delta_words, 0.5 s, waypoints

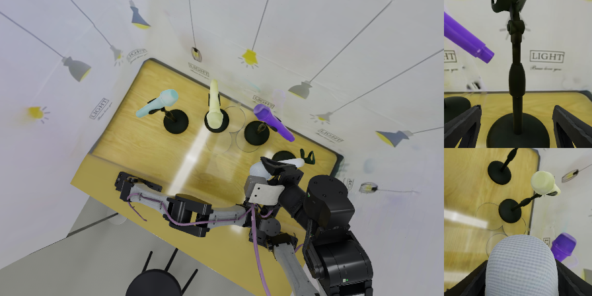R 100 485 -5, -47 67 58, 23 -54 81, 50. L 242 721 -46, 50 0 87, 87 0 -50, 63. Camera 856, 0 99 10, 100 0 0

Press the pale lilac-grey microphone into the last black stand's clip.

R down 1 near 1 tipaway 0 close 40 L right 25 down 6 away 42 tipaway 0 close 1
